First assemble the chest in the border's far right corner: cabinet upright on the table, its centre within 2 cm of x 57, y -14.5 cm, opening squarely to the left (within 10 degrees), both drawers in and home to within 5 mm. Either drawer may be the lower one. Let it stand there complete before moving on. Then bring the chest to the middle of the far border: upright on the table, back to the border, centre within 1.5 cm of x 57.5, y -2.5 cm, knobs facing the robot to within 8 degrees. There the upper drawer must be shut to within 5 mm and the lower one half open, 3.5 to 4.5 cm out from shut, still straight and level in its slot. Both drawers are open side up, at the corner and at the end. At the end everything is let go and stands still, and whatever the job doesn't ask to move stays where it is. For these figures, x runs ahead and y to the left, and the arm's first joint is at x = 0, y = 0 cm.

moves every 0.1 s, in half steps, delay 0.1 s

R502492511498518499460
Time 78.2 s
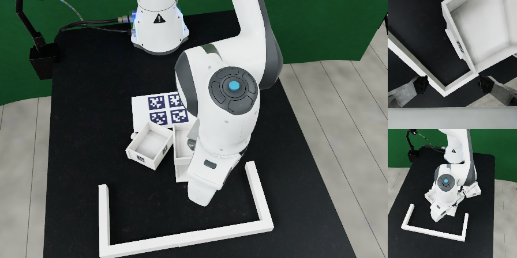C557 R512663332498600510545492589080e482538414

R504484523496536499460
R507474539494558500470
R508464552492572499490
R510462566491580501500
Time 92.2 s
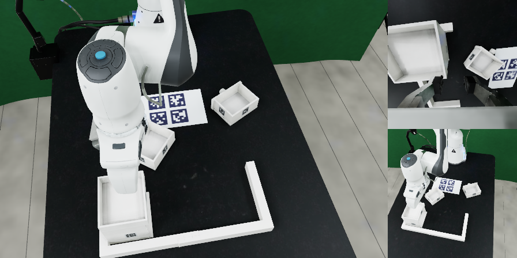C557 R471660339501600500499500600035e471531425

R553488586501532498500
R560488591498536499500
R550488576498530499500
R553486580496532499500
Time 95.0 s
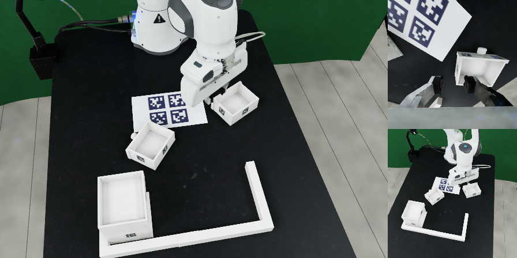C557 R515675392505600495574500567035e486527435

R509516521500510500500
R509518522502510501500
R509518522502510501500
R506514519502510501500
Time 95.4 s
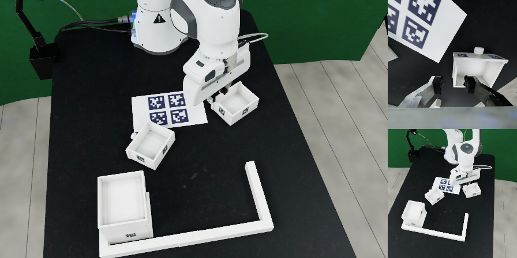C557 R516677393505600495576500565035e489528434

R501510513500508500500
R498508510500508500500
R497506507500506500500
R496504509
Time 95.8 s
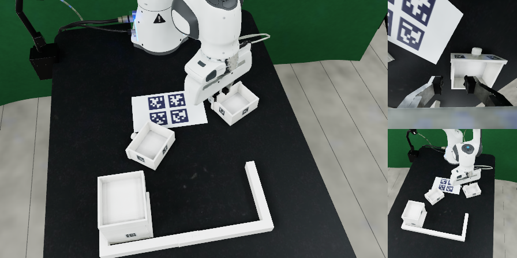C557 R517678394505600494577500564035e490529433

R496504509
R499502508
R500502506
hold
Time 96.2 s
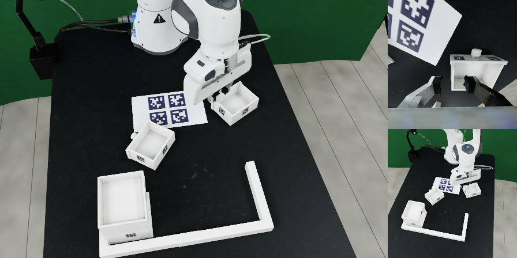C557 R517678395504600495578500563035e491529433

hold
hold
hold
R499516497
R499530497
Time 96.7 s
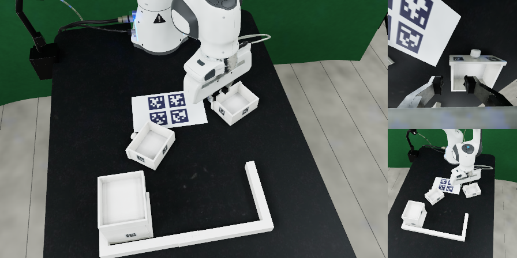C557 R517679395505600494578500562035e491530432

R499530497
R501538496
R503536493
R506536489
